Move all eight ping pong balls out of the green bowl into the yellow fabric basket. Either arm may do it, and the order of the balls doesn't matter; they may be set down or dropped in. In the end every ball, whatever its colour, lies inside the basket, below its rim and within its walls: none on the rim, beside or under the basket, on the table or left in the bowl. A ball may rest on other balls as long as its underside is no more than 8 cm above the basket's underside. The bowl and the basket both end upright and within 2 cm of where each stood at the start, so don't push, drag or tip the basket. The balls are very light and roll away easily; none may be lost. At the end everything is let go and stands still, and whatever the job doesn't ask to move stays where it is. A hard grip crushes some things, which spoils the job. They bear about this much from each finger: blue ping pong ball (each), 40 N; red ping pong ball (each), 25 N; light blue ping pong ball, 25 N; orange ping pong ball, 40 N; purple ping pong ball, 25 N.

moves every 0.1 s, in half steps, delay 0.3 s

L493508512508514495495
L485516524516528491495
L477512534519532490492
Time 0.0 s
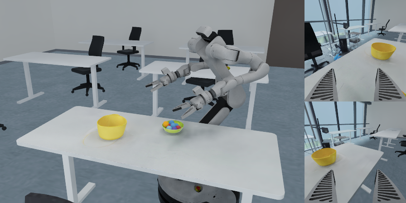C520 R492663770412536469468501595119e649611805 L538667647415541467465503594119e689609701

L475512533517530489492
L472512535517532487492
L472512535518532485492
L473512533516530485492
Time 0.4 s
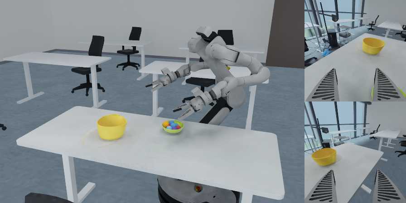C520 R492663770412536469468501595119e649611805 L536671653415551490484492598107e686616691

L476514532514530484492e434548373
L476514530514528480492e420536364
L477516528513528477492
L479512518507522481492
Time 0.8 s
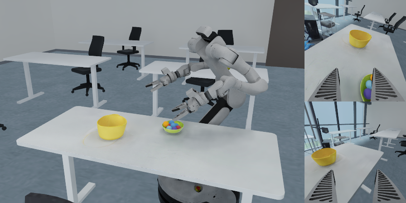C520 R492663770412536469468501595119e649611805 L531675663424561520507477597093e674628667

L482506515506516485492
L486512514502514482492
L488518515502516477492
L486518514499516474492e407418387
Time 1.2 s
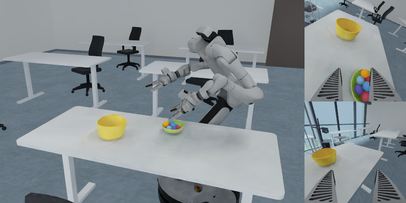C520 R492663770412536469468501595119e649611805 L528677669435568535517468593081e660629646

L483516513497514473492
L478512509493510472492
L474506507491508473492e375358418
L470500493485504477492e385366441
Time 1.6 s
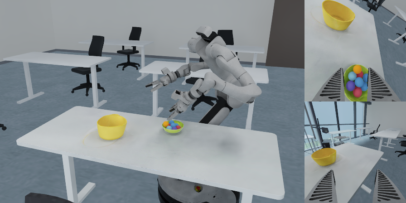C520 R492663770412536469468501595119e649611805 L528683679458578546521459589066e640612624

L469496480481500482492
L461486490481498489492
L455480501480498491492
L464484510480496491494
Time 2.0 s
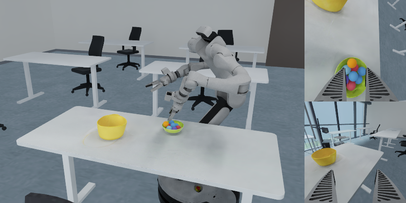C520 R492663770412536469468501595119e649611805 L530688684477587543516459590054e620598614

L466484511479494494500e417464495
L481488512482496498500e431432492
L471476498482494504500
L469476493481494506500
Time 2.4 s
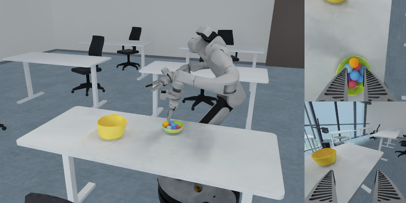C520 R492663770412536469468501595119e649611805 L530690687488594531510470595046e603595612

L475482499483494506500
L467476496481494512500
L475480499479494511500e437404520
L473478499479496516500
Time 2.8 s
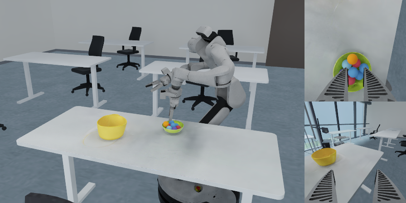C520 R492663770412536469468501595119e649611805 L531691689490598519506481598045e590582612

L468476499480498520500
L482484502484498515500e438420541
L480484501490498511500
L484488503491500514500
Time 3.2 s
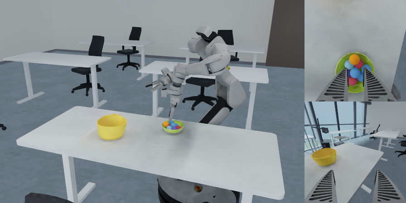C520 R492663770412536469468501595119e649611805 L532691689484599505503495600045e579567616

L502500501489500513500
L501496503489500513500
L495494502491500512500e447452557
L493494502495500507500e467470537
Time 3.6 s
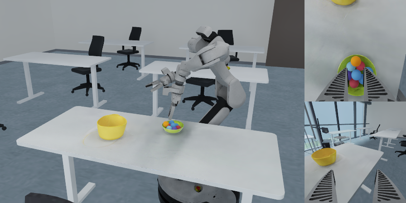C520 R492663770412536469468501595119e649611805 L531691689477597497501503600045e570558623

L490492503
L497498503
hold
hold
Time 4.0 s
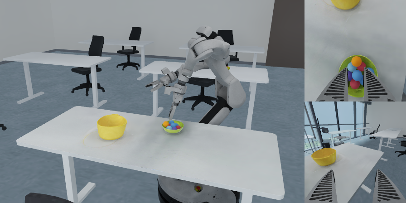C520 R492663770412536469468501595119e649611805 L531690688472596493501507600045e563552630

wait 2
L502500505e491488512
L503502516501504496500e477462540
L498502518503506497500e464434574
L478498502499502502500e464420598
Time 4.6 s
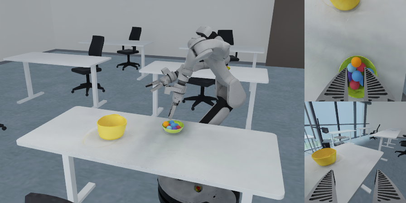C520 R492663770412536469468501595119e649611805 L532690690473596494501507600045e561547635

L463494484493500506500e472426600
L465492481493500508500e484450573
L477494487496502505500e496476535
L489498494
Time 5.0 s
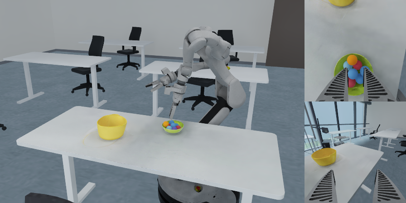C520 R492663770412536469468501595119e649611805 L530691691474597494501506600045e557539645

L497500497
hold
hold
L494512498
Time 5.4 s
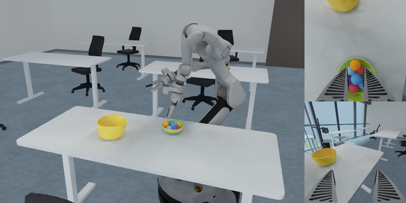C520 R492663770412536469468501595119e649611805 L528690690472596493502508600045e555535652

L491526497
L488540498
L487546500
L489540500e473530522
L493532502e477522521
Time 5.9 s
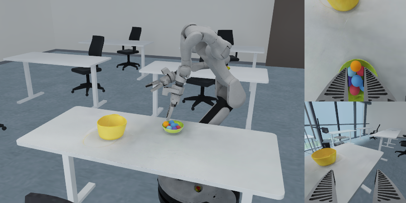C520 R492663770412536469468501595119e649611805 L526695689472596493502508600045e552538653

L494522500
L496520500
L496514500500500500495
L497508501502500501495
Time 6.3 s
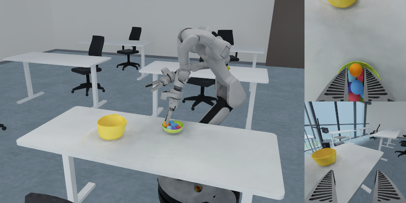C520 R492663770412536469468501595119e649611805 L524701689472596493502508600045e548542655

L497504501502500501495
L497502501500500500495
L499502502500500500495
L501502503500500500495
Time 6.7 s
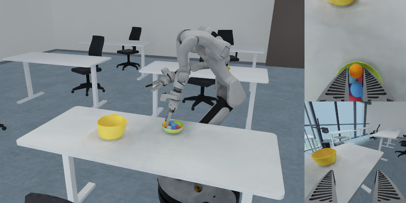C520 R492663770412536469468501595119e649611805 L524702688472596493502508600039e547544656

L502498501500500500495
L502494501
L504478501500500500508
L506464502
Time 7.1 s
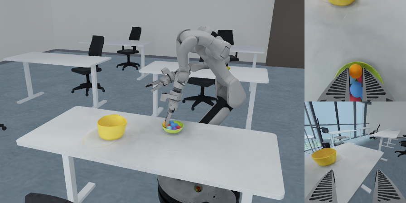C520 R492663770412536469468501595119e649611805 L524703689472596493502508600036e548543656

L504462501
L500466500
L500480500
L501492498
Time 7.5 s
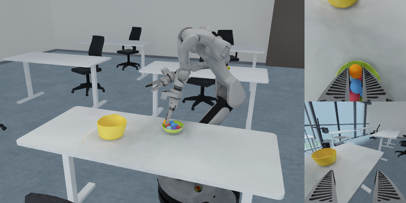C520 R492663770412536469468501595119e649611805 L525697689473596493502508600036e550540655

hold
hold
hold
hold
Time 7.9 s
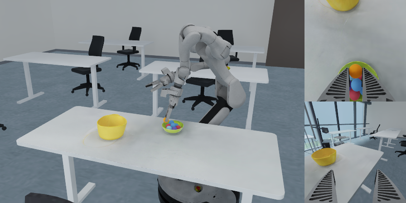C520 R492663770412536469468501595119e649611805 L525695689472596493502508600037e552537655

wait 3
L482498498499502502500
L462496494499504504500
L439490492498506506500
L430486493497510508500
L426482492495510507500
L428480493495508507500
L428478493497508508500
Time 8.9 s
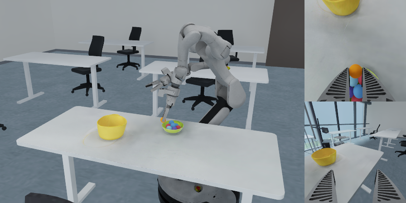C520 R492663770412536469468501595119e649611805 L516694687470595493506509599036e552535656

L430476493497510508500
L428474493497510508500
L428474493495508507500
L428474493495508507500
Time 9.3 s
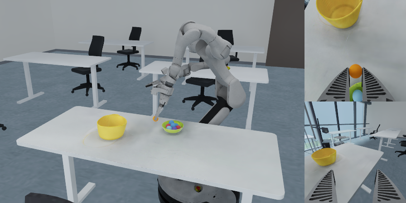C520 R492663770412536469468501595119e649611805 L502690685466594492511512599036e553533658

L428476493497510508500
L428476493497510508500
L431478492495508507500
L430478493495510507500
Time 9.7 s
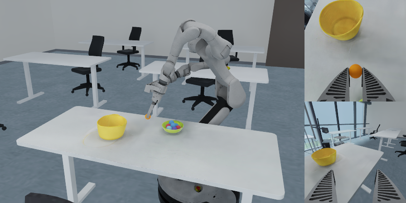C520 R492663770412536469468501595119e649611805 L489685684461592492517515597036e553531661

L430480493497510508500
L428484493497508508500
L430488493495508507500
L432494494496510505500
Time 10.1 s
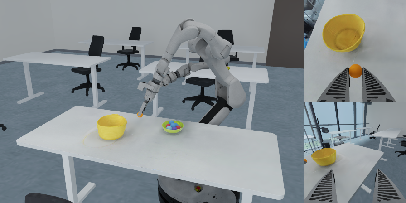C520 R492663770412536469468501595119e649611805 L475681682457590493522518596037e552531664

L431496496498510506500
L433502492496508505500
L433508490496508505500
L434516493496510505500
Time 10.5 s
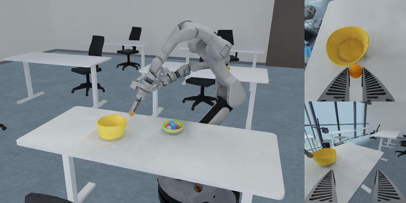C520 R492663770412536469468501595119e649611805 L459678680452587493527522594037e549535667

L436522494496510505500
L440532495496508505500
L444540495498508506500
L456546499498508506500
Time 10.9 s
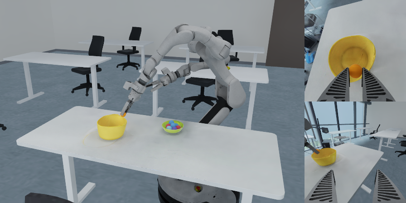C520 R492663770412536469468501595119e649611805 L447680678448585494531525592037e545541669

L461544501498508506500
L473536505499506504500
L482528504499504502500
L490514505499504502514
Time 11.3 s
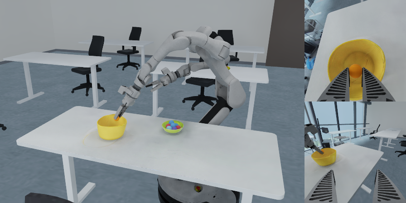C520 R492663770412536469468501595119e649611805 L438687676445583495535529589037e540549672

L494504504499502502508
L516472508
L537446509
L549420512
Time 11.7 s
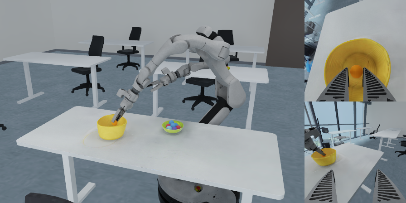C520 R492663770412536469468501595119e649611805 L436690676444583495536530589046e540551672

L555410512
L529440508
L501472503
L497494503
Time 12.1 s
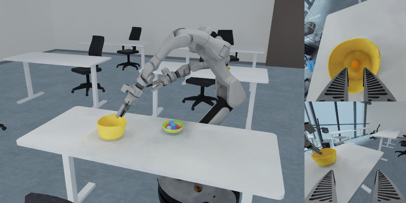C520 R492663770412536469468501595119e649611805 L447679678445583495536530588045e544542670

L496496505
L497496503
L497496503
L497498503
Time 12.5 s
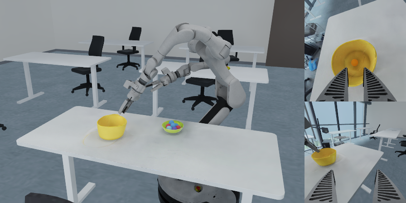C520 R492663770412536469468501595119e649611805 L448676678444583495536530588045e547537669

hold
hold
hold
hold
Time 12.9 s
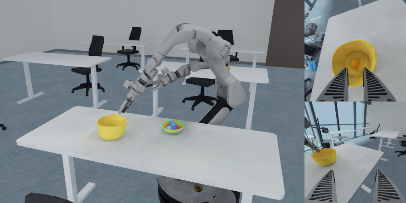C520 R492663770412536469468501595119e649611805 L447675678444583495536530588045e547537668

L504502501501502498500e501500496
L515508506501506496500e502500488
L532518505503512492500e505500474
L553530511506518489500e510502461
L572536514507522488500e514504450
L588540515508526484500e520506441
L604542519509530482500e524508434
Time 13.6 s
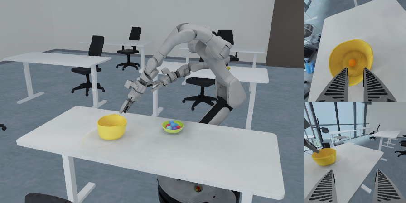C520 R492663770412536469468501595119e649611805 L454678681447585503547526585045e549537662

L616540519509532482500e528510429
L630538522509534480500e533512427
L637534523509536480500e540516425
L638528523511536483500e544520427
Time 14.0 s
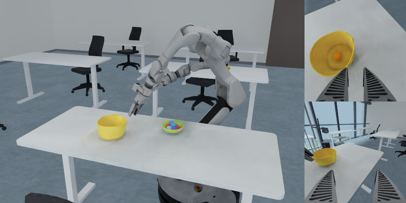C520 R492663770412536469468501595119e649611805 L471685685458589518565517574045e553538652

L638522525510534484500e548522428
L635518520509534486500e551524431
L628512517509532488500e552526438
L617508513506530489500e552528445
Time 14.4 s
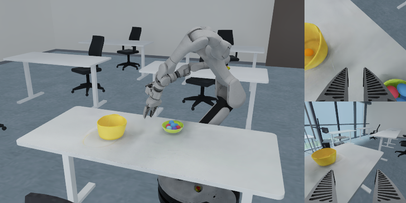C520 R492663770412536469468501595119e649611805 L498690691475591532585504553045e561541638

L603506510505528493500e550528450
L587506506504524495500e547526460
L573504503501518496500e540524466
L558504500501514496500e535520474
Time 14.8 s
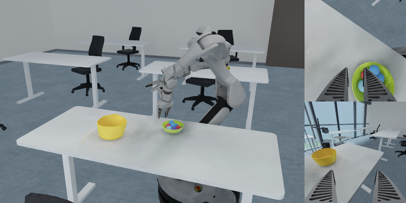C520 R492663770412536469468501595119e649611805 L523691694490591541596497529045e572546626

L542502501501510498500e526516482
L526502499501506498500e515510488
L515504499e506506496
L505504498
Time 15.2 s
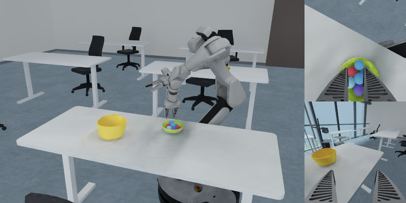C520 R492663770412536469468501595119e649611805 L532692695495590542598496520045e578549621

L503504497
L501502496
L503502497
hold
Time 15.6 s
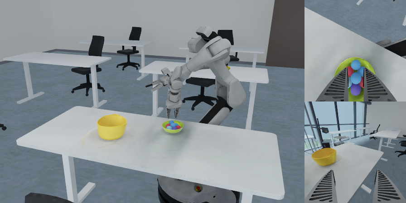C520 R492663770412536469468501595119e649611805 L534692695496590543598495519045e578551620

hold
L502516505
L501530513
L501546520
L504554525
L506546525
L505534521
L503524516
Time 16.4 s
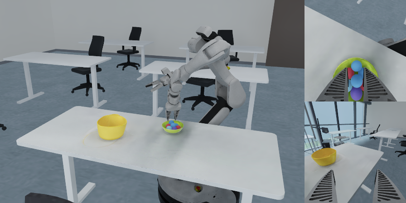C520 R492663770412536469468501595119e649611805 L533700698496591542598496519045e574555621

L501518513
L500512511500500500495
L499506508500500500495
L499502504500500500495
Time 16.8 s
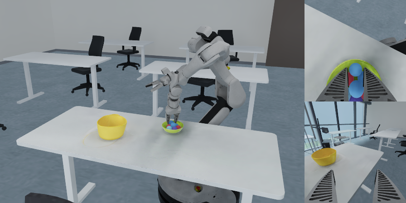C520 R492663770412536469468501595119e649611805 L534706700497591542598495519045e569559623

L500502500500500500495
L498500499500500500495
L497500501500500500495
L498494499500500500495
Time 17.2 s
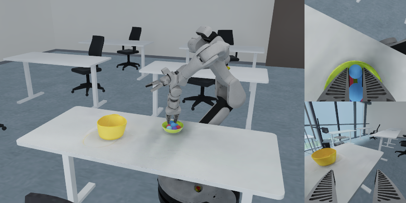C520 R492663770412536469468501595119e649611805 L534706701497591542598495518037e568560623

L500488496
L499468487500498500508
L498450482
L492444482
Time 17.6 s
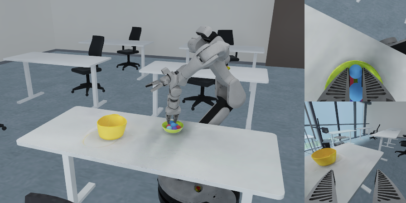C520 R492663770412536469468501595119e649611805 L534706701497591542598495518036e569559623

L490448486
L492468493
L496488499
hold
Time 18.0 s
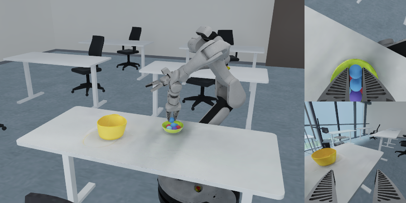C520 R492663770412536469468501595119e649611805 L533696698497591542598495519036e574554622

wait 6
L481500495499494502500
L460498492499488502500
L441496487499482504500
L436494483498478506500
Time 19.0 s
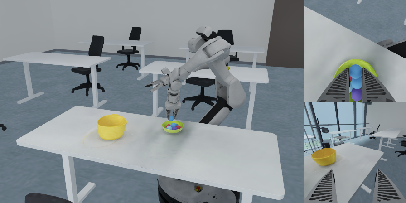C520 R492663770412536469468501595119e649611805 L531694697495591542597495522036e575552622

L432490481498478506500
L432488483498478506500
L432486483498478506500
L436486483499478504500
